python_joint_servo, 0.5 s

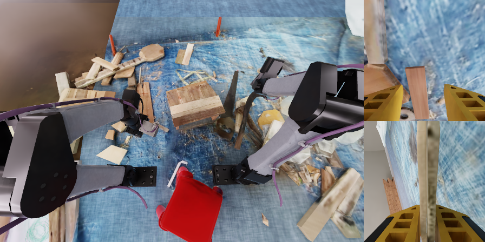R joints -17 120 65 24 27 106, 485 -456 106, 60 -65 -47, -32 35 -88, 11. L joints -4 93 39 -37 3 106, 222 209 27, -2 -5 -100, -94 34 0, 45. Camera 56 20 596, 34 -2 -94, -2 -100 1
right.servo_j([-0.298, 2.103, 1.129, 0.416, 0.463, 1.842])
right.gripper.move(0.011)
left.servo_j([-0.063, 1.622, 0.686, -0.653, 0.047, 1.857])
left.gripper.move(0.045)

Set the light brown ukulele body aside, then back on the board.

right.gripper.move(0.000)
left.servo_j([-0.131, 1.657, 0.706, -0.651, 0.042, 1.707])
left.gripper.move(0.036)
